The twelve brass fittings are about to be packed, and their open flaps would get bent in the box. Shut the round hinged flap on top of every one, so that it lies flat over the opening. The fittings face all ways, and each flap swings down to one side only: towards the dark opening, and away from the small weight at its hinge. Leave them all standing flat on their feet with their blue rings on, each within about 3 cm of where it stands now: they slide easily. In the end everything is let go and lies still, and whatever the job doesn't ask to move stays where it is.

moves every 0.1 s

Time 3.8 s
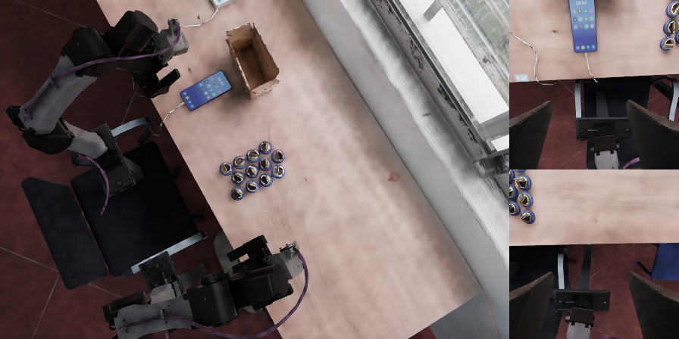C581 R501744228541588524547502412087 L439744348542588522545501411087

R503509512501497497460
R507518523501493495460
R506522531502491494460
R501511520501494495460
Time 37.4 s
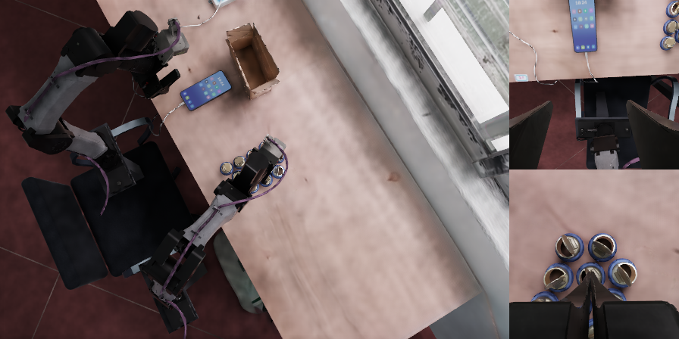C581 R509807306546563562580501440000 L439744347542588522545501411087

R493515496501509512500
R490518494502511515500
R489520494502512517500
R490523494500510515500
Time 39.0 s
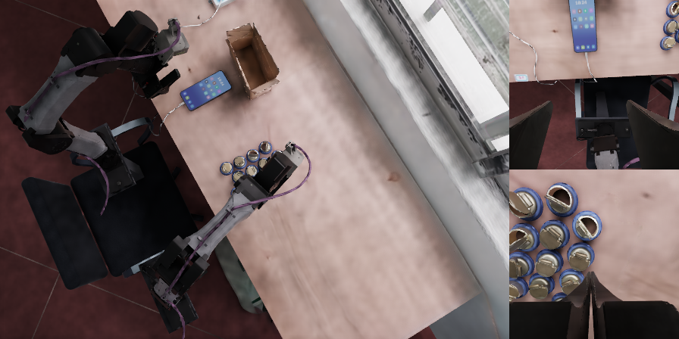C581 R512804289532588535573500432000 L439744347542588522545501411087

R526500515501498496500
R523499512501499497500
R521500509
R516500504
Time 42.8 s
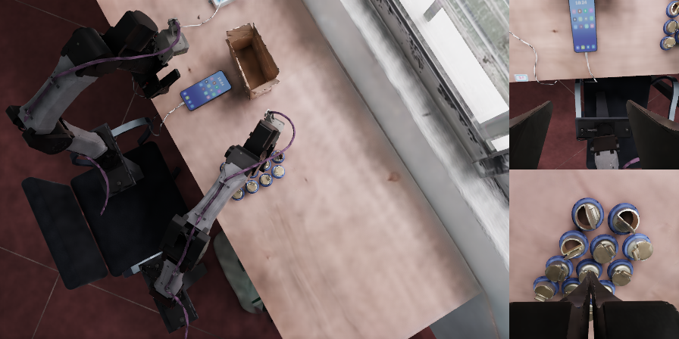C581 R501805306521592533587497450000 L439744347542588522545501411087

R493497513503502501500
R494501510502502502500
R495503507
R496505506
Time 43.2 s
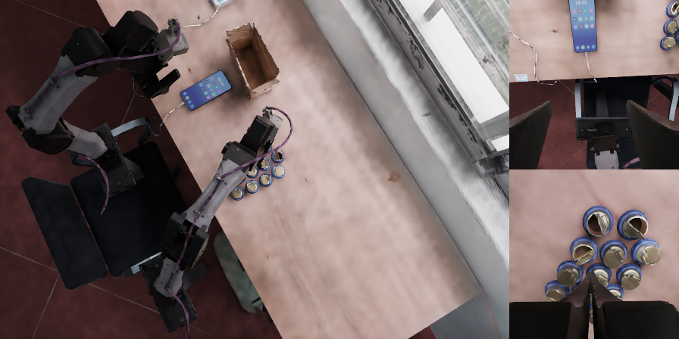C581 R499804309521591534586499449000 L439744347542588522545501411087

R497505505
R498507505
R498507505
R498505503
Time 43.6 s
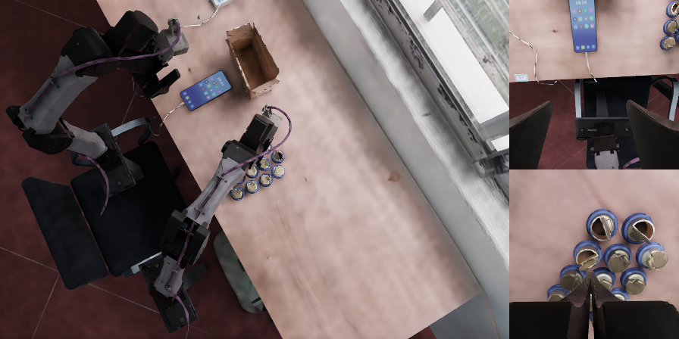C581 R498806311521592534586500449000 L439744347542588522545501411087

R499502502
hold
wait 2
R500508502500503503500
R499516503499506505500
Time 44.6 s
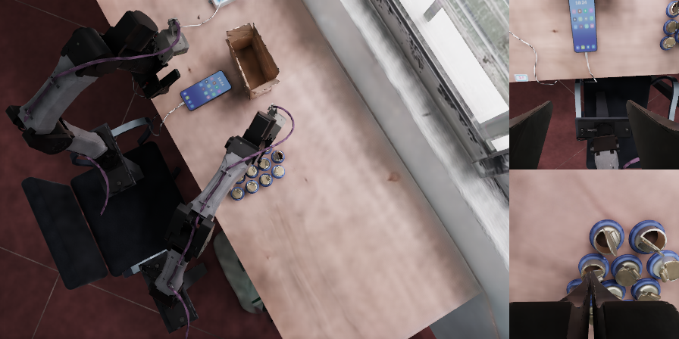C581 R499811314520592533580504441000 L439744347542588522545501411087

R500517506500509505500
R500518504499506504500
R499489500502504501500
R498463497505502499500
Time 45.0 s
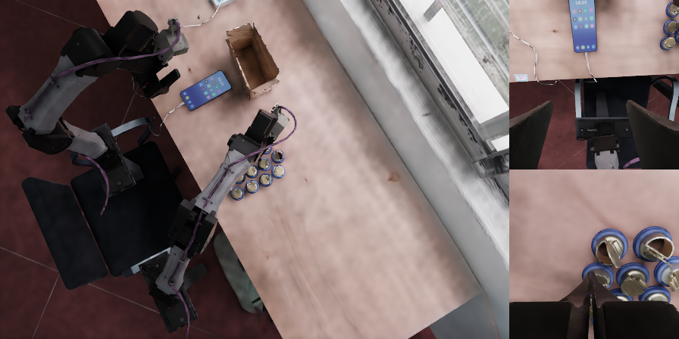C581 R499814316520592533575507435000 L439744347542588522545501411087

R504461483505497495500
R512460471506493490500
R516466461505490487500
R515479464502492490500
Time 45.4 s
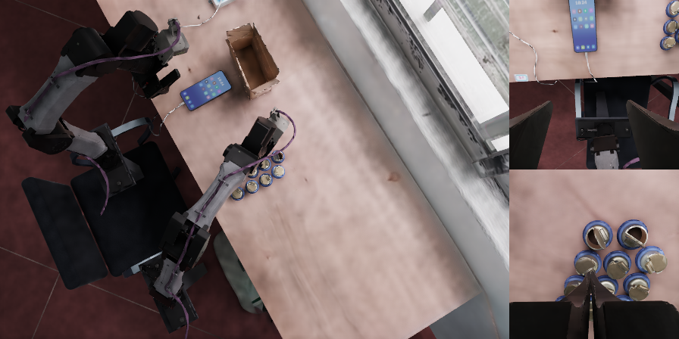C581 R502805311526588540579504439000 L439744347542588522545501411087

R510490470499492492500
R504495477500492493500
R509501493503494492500
R516503505506496492500
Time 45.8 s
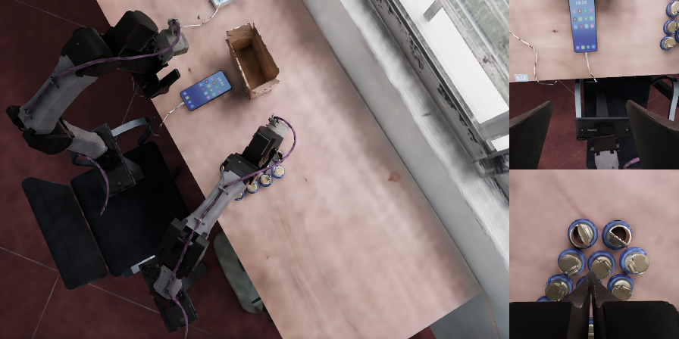C581 R506805310531583546583500444000 L439744347542588522545501411087

R518506510506498493500
R514515506503499496500
R509522500500499499500
R503519498
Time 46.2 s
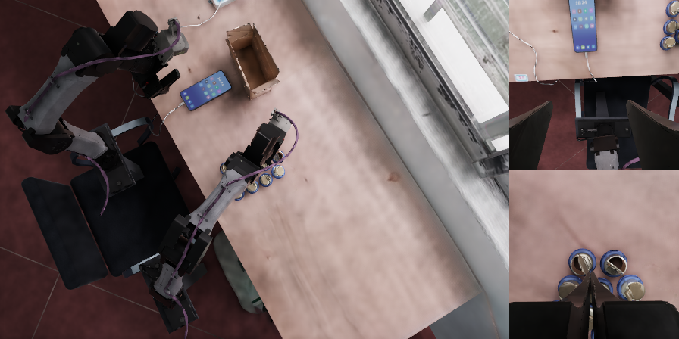C581 R510806316536577553583499445000 L439744347542588522545501411087

R499511499499499501500
R498505501
R497502504
R497502504501500501500
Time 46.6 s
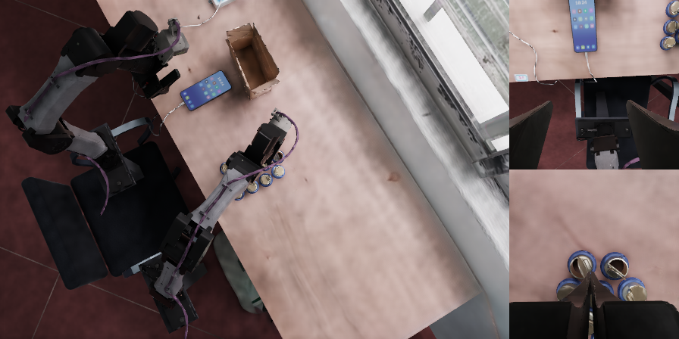C581 R510807316536577552583499445000 L439744347542588522545501411087

R496500507
R496498508502499500500
R496498508
R498499505
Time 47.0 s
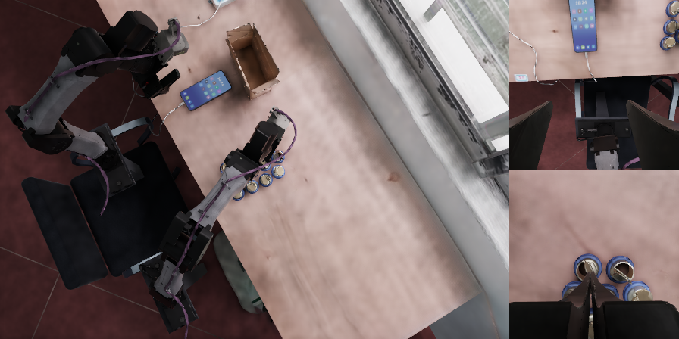C581 R509807318536576554584499445000 L439744347542588522545501411087

R499499503
hold
hold
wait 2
R499506500500502503500
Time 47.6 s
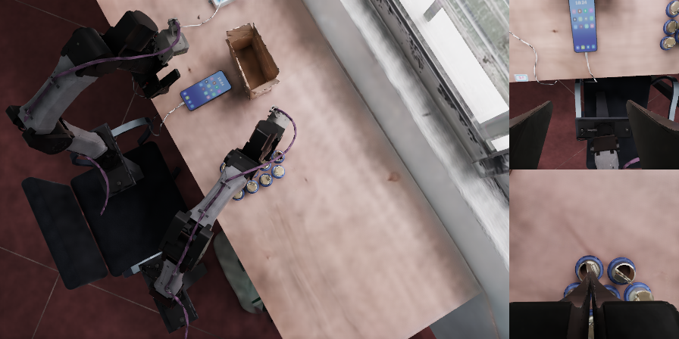C581 R509806319536576554584500445000 L439744347542588522545501411087

R498513501501505505500
R494516499501509510500
R491516497502513513500
R489518495502516515500
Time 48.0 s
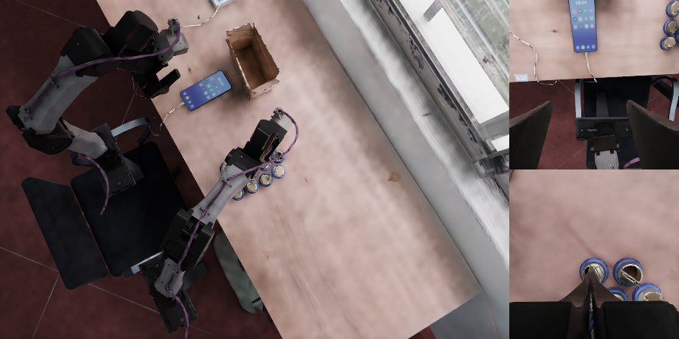C581 R509808320535577554578507438000 L439744347542588522545501411087

R488521494501517516500
R489527493499514515500
R491533493497510512500
R494503493499506506500
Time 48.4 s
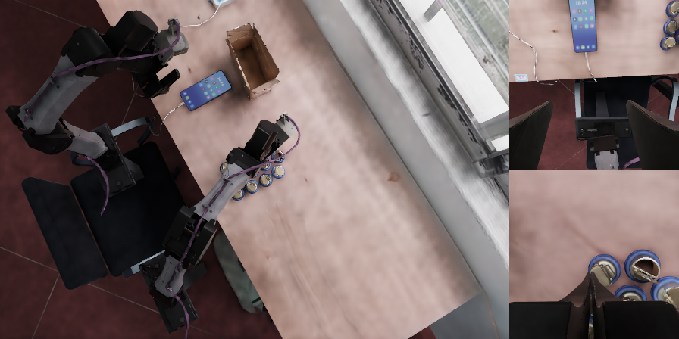C581 R506813320533579551568518429000 L439744347542588522545501411087

R496470494503503501500
R503460482499500499500
R511454473495497498500
R519450470493495496500
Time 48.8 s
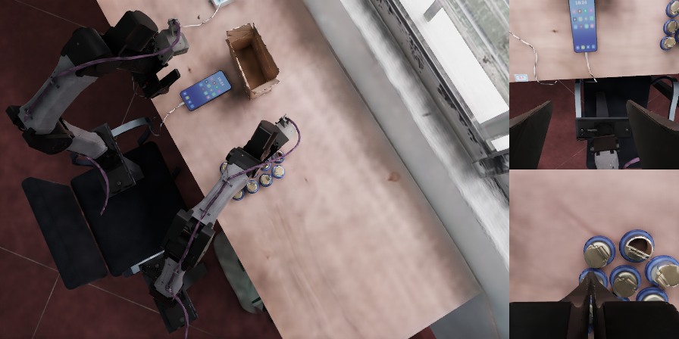C581 R505809314529585544567515427000 L439744347542588522545501411087

R522456475495496495500
R517477474492494497500
R510497471488491500500
R507503476489492501500
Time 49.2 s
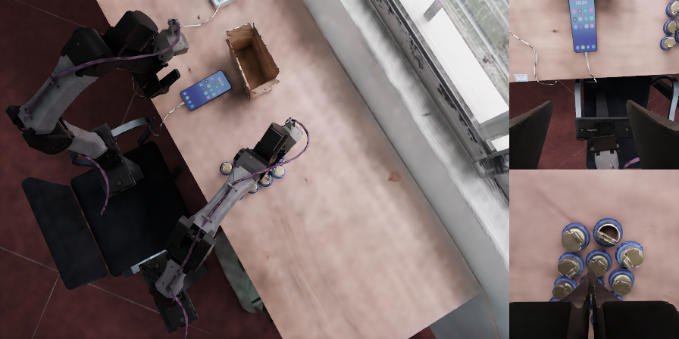C581 R509804307527589536570508429000 L439744347542588522545501411087

R509504470487490502500
R508505461483488504500
R519502481489490501500
R528500505498493496500
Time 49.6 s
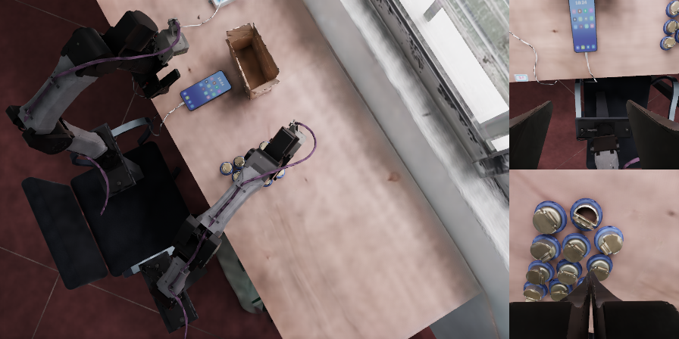C581 R512804300521594526576501435000 L439744347542588522545501411087

R528500517502495495500
R522502514502496496500
R517501508501497497500
R511502502
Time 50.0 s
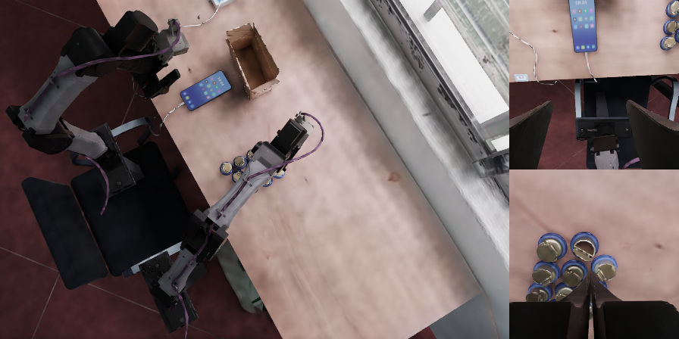C581 R518804307525592531578500437000 L439744347542588522545501411087

R509501499
R503503500500499500500
R500506501
R497507502
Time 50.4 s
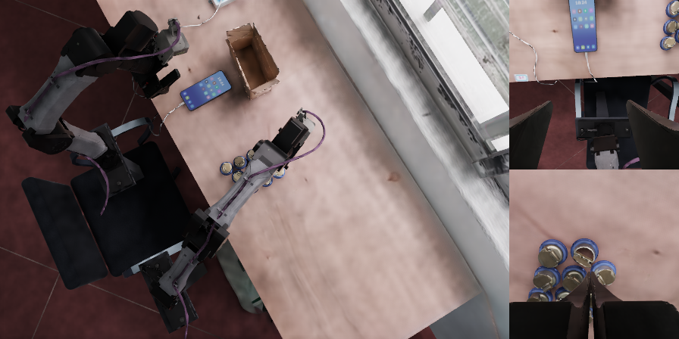C581 R520804308526591532578500438000 L439744347542588522545501411087

R496508502
R496508504
R494508506
R495506507501500501500
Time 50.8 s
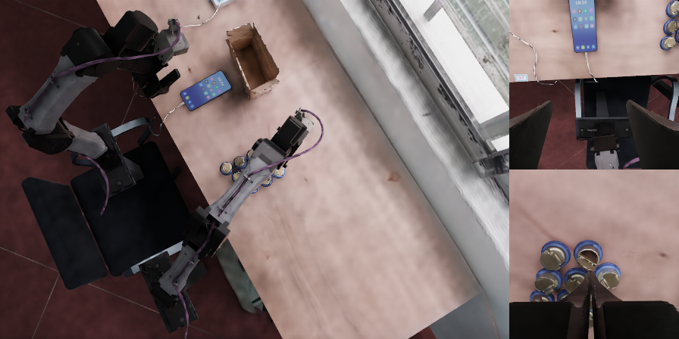C581 R518806310525592531579500438000 L439744347542588522545501411087

R497504505
R498503502
R498503500
R498503499
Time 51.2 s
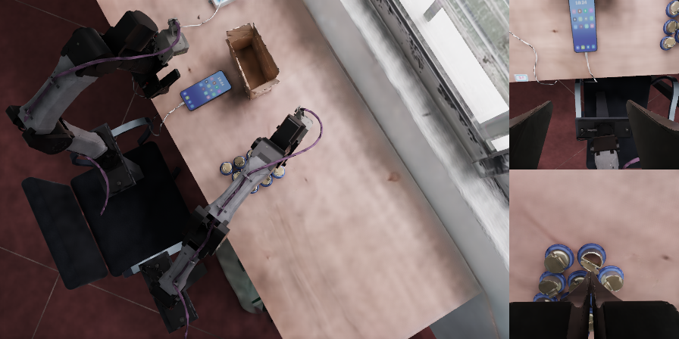C581 R518806311525591532578500438000 L439744347542588522545501411087

R498503499
R498503499
R498503499
R498503499
R499503498
R499503498
R499503498
R499503498
R499503498
R499502498
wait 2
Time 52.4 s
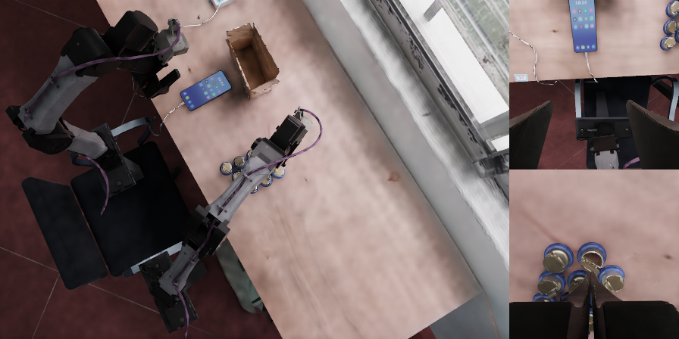C581 R518808311525592532578500438000 L439744347542588522545501411087

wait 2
R501505500498498499500
R502512500497496500500
R504514501496492498500
R507513504496488496500
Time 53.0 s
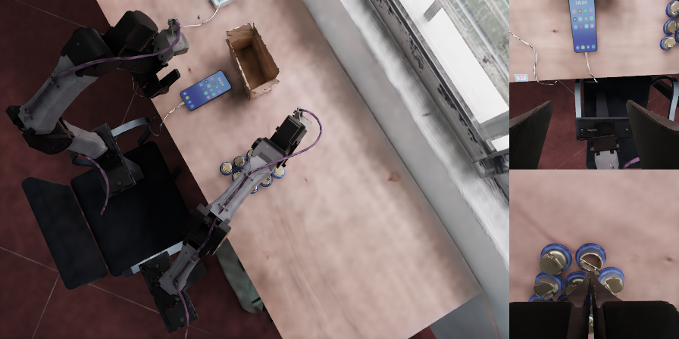C581 R518809310524592531580500439000 L439744347542588522545501411087

R510513506496486495500
R512512508497485495500
R511509509498488495500
R510514508498491497500
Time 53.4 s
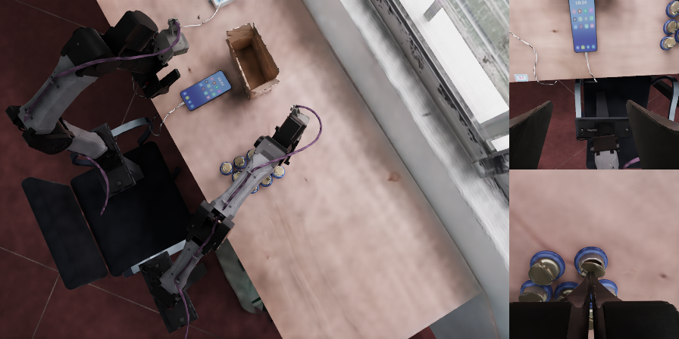C581 R520813312524592530586494450000 L439744347542588522545501411087

R505499503497494499500
R501484499497496500500
R502482502499499499500
R506482510504500497500
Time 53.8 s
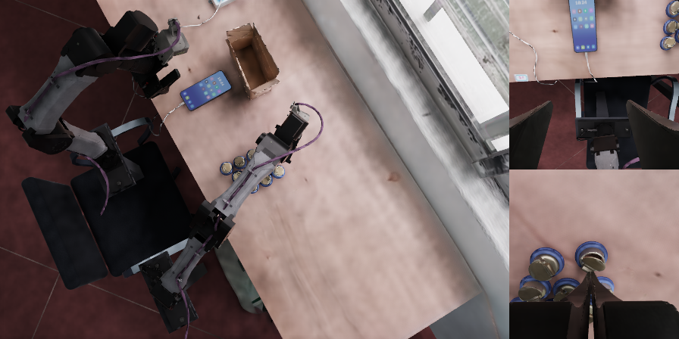C581 R521811312522593529588494453000 L439744347542588522545501411087

R507486512505501497500
R504491510505502498500
R505490511505503498500
R503491510504503498500
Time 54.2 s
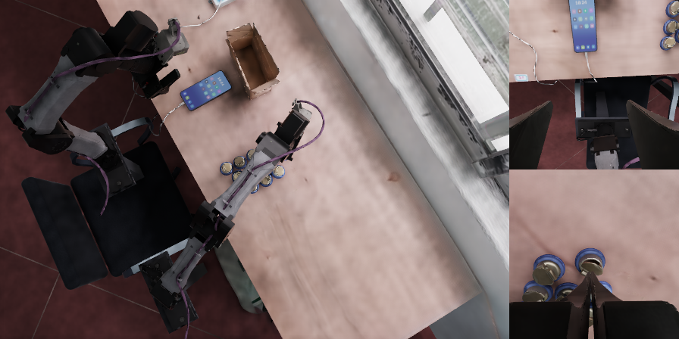C581 R522809314525592532587494451000 L439744347542588522545501411087

R503490509504503498500
R503491510504502498500
R504491508504501498500
R504491507503501498500
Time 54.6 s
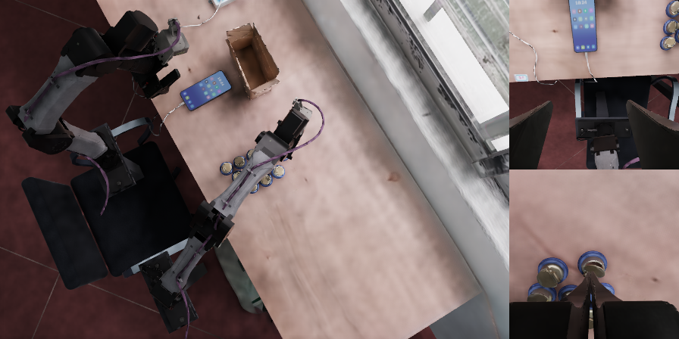C581 R522809315525591533586494450000 L439744347542588522545501411087

R503492506503501499500
R503492505503501499500
R502494504
R502494504
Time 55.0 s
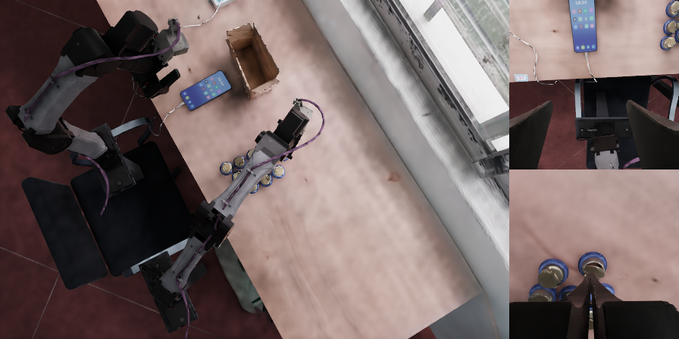C581 R522808316526591534586494449000 L439744347542588522545501411087

R503494504
R502495503
R501498501
hold
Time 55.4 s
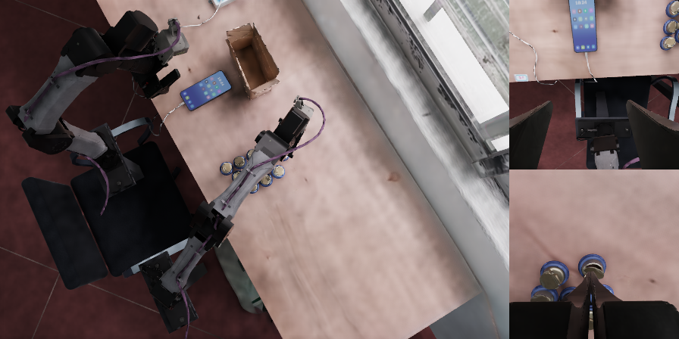C581 R523807317527590535586494449000 L439744347542588522545501411087

hold
R500504496496492498500
R500507492492485496500
R501509490490480495500
R501511490488478495500
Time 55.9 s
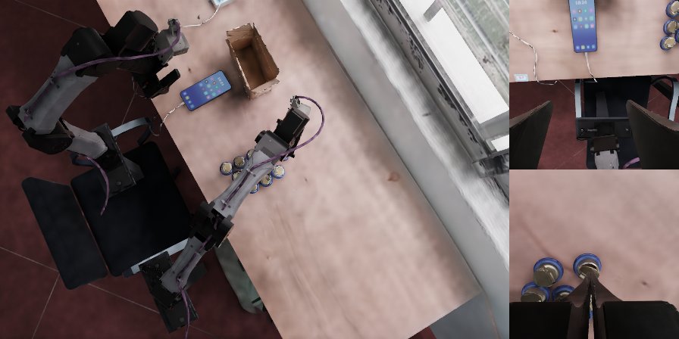C581 R524807316526590534591489459000 L439744347542588522545501411087

R501515492490482496500
R502517496492486497500
R502518498494490499500
R502521499495492499500
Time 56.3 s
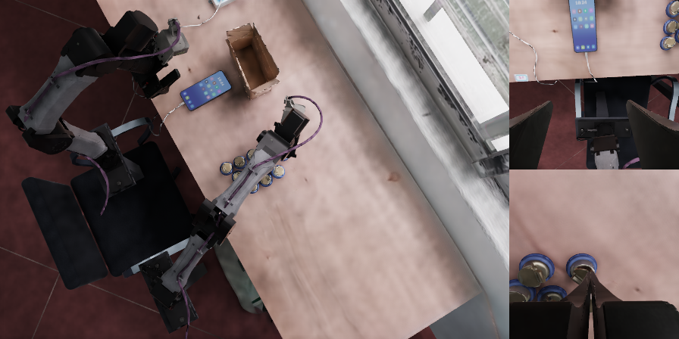C581 R524812315524592531595485471000 L439744347542588522545501411087

R501521499495493500500
R500521498495495501500
R497500496496496501500
R493482491496497502500
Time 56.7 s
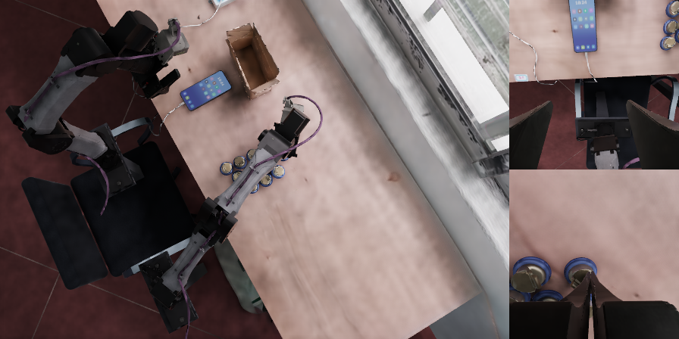C581 R524813314522593529596485475000 L439744347542588522545501411087

R492477489497498501500
R496475494501498498500
R498481498502499498500
R500480503504500497500
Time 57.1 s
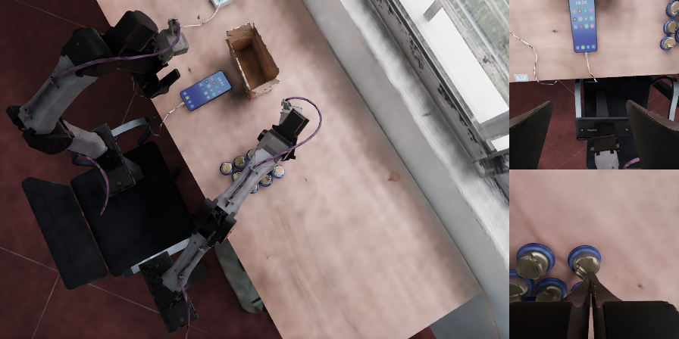C581 R523813312521594527596486475000 L439744347542588522545501411087

R503478508506501496500
R502479508505502497500
R501481507505503498500
R502481507505503497500
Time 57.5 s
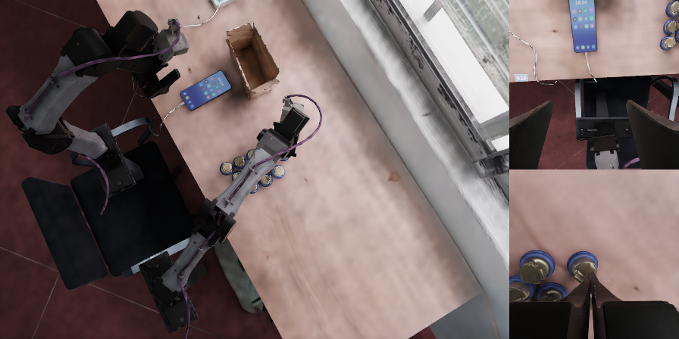C581 R524811315523592530595485473000 L439744347542588522545501411087

R501485506504502498500
R501485506504502498500
R501485505503501498500
R501486504503501498500
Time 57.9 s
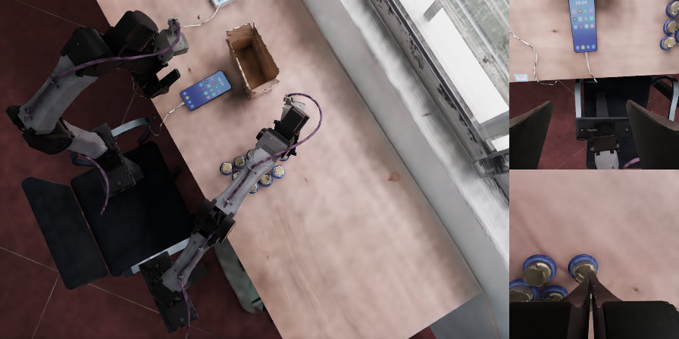C581 R524809316525591532594485471000 L439744347542588522545501411087

R501489502
R499493500
R499493500
R498494499
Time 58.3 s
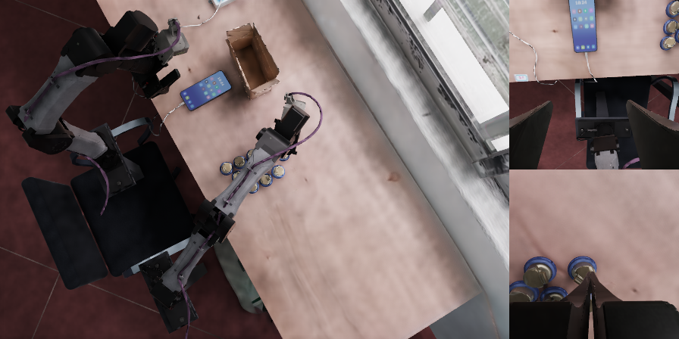C581 R525808317525591533594485470000 L439744347542588522545501411087

R498494499
R498494499
R499492500
R501490500
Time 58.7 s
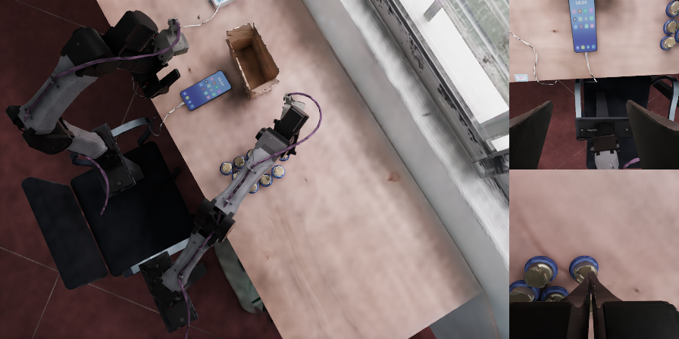C581 R524809317525591533594485470000 L439744347542588522545501411087

R501491500
R500493500
R500497499
hold
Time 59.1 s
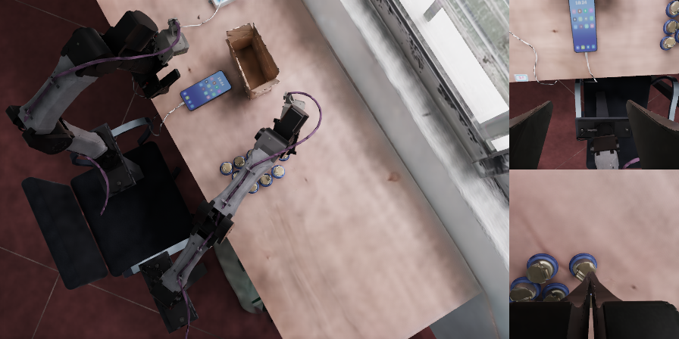C581 R524806317526591534594484470000 L439744347542588522545501411087

R500502500
R501502500
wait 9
R507489488503507502540
R514476476507514504540
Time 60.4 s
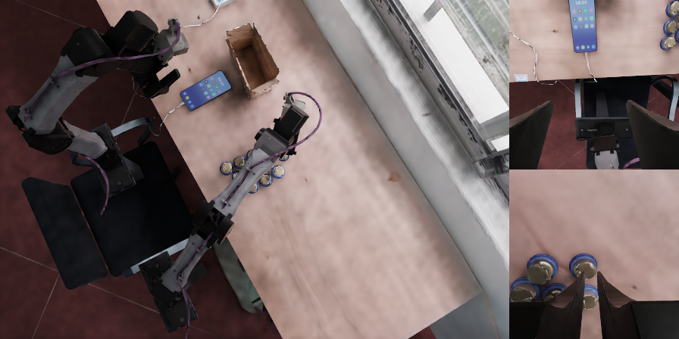C581 R524806316526591534594485468027 L439744347542588522545501411087

R516464465510519505540
R519453459513523505540
R513452458514523506540
R505457461514523507522
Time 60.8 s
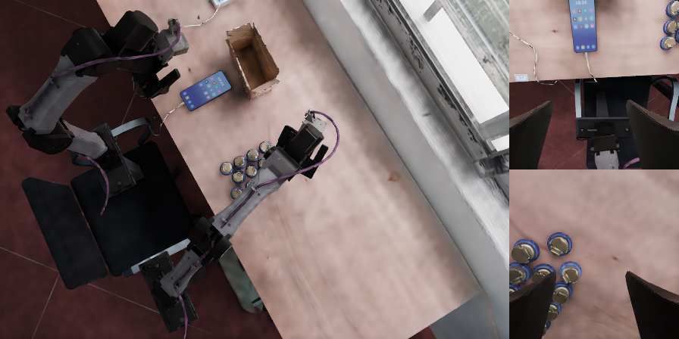C581 R531793302532587537584492446084 L439744347542588522545501411087

R498465462514522509505
R495470461514522510500
R491471460515522510500
R489471460516522509500
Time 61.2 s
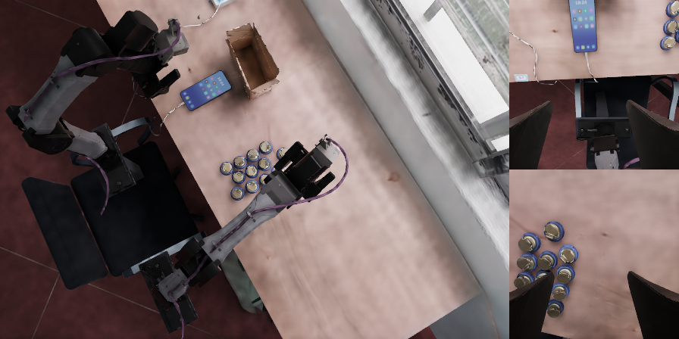C581 R532783291535584540571504429087 L439744347542588522545501411087

R484472463516521509500
R482475465516520509500
R484485476512514508500
R482488476512514508500
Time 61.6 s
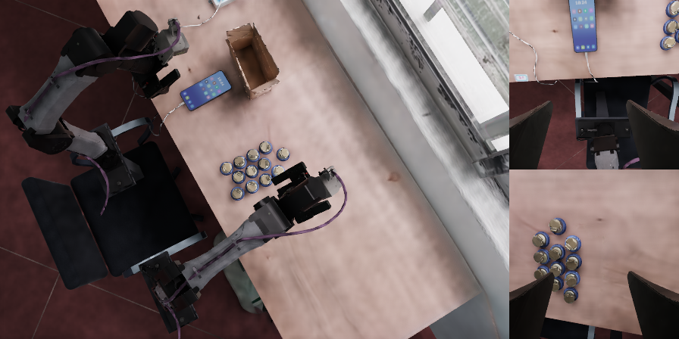C581 R528774279541580544554518418087 L439744347542588522545501411087

R478490474513515508500
R480493478511512508500
R479490479512512507500
R478493482512511507500
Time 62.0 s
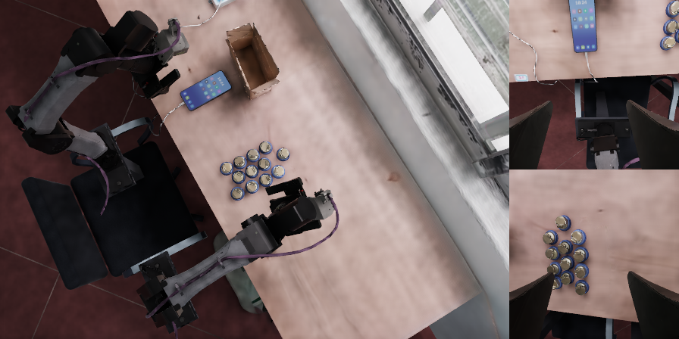C581 R522769270544576548540531414087 L439744347542588522545501411087

R476497481511511508500
R478497485511510507500
R480500489509508507500
R482503491508506507500
